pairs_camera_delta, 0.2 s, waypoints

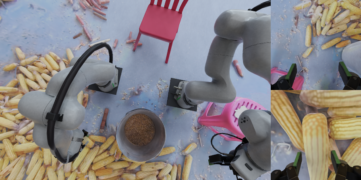R -419 408 1038, 16 44 88, -56 78 -28, 67. L 389 347 583, -10 61 78, -98 -20 3, 91. Camera 1145, 0 -20 -98

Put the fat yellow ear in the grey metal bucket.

R: position x=-6 y=+2 z=+9 rotation rx=+0.1 ry=-0.8 rz=+0.3
